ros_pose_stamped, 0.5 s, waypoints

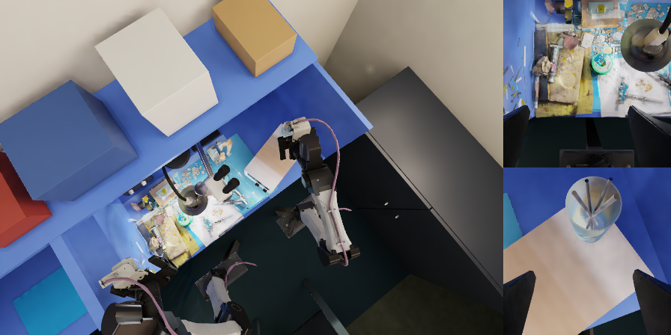R 272 -332 262, 74 -27 -62, -34 -94 0, 87. L 206 282 399, 77 -1 -64, 0 -100 1, 87. Camera 167 -63 1139, 13 -10 -99, -59 -81 0
right_pose: {position: {x: 0.2720, y: -0.3322, z: 0.2616}, orientation: {x: 0.885, y: -0.155, z: 0.432, w: 0.075}}
right_gripper: {position: 0.0870}
left_pose: {position: {x: 0.2060, y: 0.2820, z: 0.3991}, orientation: {x: 0.905, y: 0.003, z: 0.425, w: 0.005}}
left_gripper: {position: 0.0870}

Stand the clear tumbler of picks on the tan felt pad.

right_pose: {position: {x: 0.2904, y: -0.3455, z: 0.2556}, orientation: {x: 0.876, y: -0.166, z: 0.444, w: 0.084}}
